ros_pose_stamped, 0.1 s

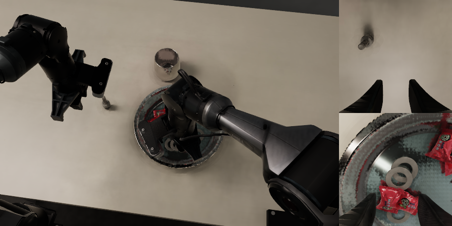R 240 -13 56, 3 -1 -100, 85 53 2, 44. L 274 228 132, -1 0 -100, -100 4 1, 27. Camera -13 -19 741, 42 6 -91, 13 -99 0
right_pose: {position: {x: 0.2404, y: -0.0133, z: 0.0561}, orientation: {x: 0.486, y: 0.874, z: 0.002, w: 0.015}}
right_gripper: {position: 0.0437}
left_pose: {position: {x: 0.2741, y: 0.2278, z: 0.1320}, orientation: {x: 0.694, y: -0.720, z: -0.003, w: 0.004}}
left_gripper: {position: 0.0274}

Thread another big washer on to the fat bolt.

right_pose: {position: {x: 0.2375, y: -0.0044, z: 0.0588}, orientation: {x: 0.489, y: 0.872, z: 0.005, w: 0.003}}
right_gripper: {position: 0.0430}
left_pose: {position: {x: 0.2743, y: 0.2279, z: 0.1319}, orientation: {x: 0.694, y: -0.720, z: -0.003, w: 0.003}}
left_gripper: {position: 0.0268}
